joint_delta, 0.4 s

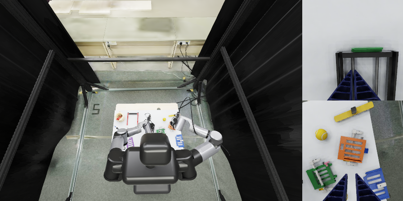R joints -46 -72 57 -121 -55 72 -16, 332 -268 190, 26 -5 -97, -19 -98 0, 16. L joints -52 16 -73 -67 34 62 28, 355 13 15, 26 -5 -96, -19 -98 0, 5. Camera 40 -1 1440, 42 -1 -91, -2 -100 1

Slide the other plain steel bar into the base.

R500500500500500500500499 L500502498500500500500511
